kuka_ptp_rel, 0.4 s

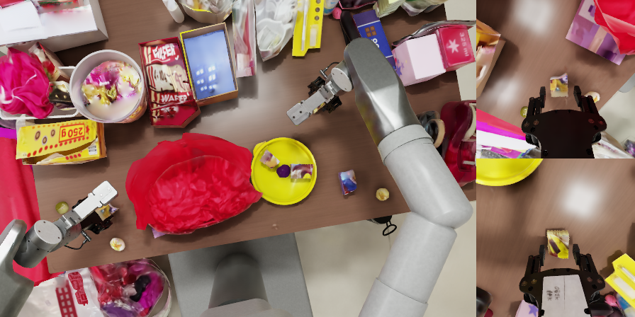R joints 91 35 -127 -50 24 -22 64, 508 -323 48, -6 12 -99, 89 46 0, 49. L joints -100 78 122 -115 -51 49 -31, 339 281 81, 14 -22 -97, -85 -52 -1, 50. Camera 358 -74 1175, 4 -1 -100, -20 -98 0

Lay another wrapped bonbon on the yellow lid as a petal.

R: PTP_REL {A1 -1.79, A2 -0.91, A3 -0.07, A4 1.76, A5 -0.20, A6 -0.66, A7 -1.17}
R: GRIP(49.6)
L: GRIP(50.8)
